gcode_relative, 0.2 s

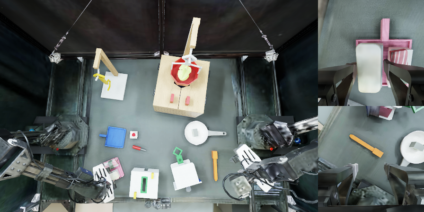R -114 -280 211, -14 22 -97, 85 53 -1, 42. L -197 246 39, -4 12 -99, 92 39 1, 38. Camera -1 1 881, 17 2 -98, 0 -100 -2

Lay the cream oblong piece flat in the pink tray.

T1 G91 G1 X0.0 Y0.0 Z0.0 A0.0 B0.0 C0.0 S41.5
T2 G91 G1 X0.0 Y-0.1 Z-0.2 A-0.3 B0.0 C0.0 S34.2
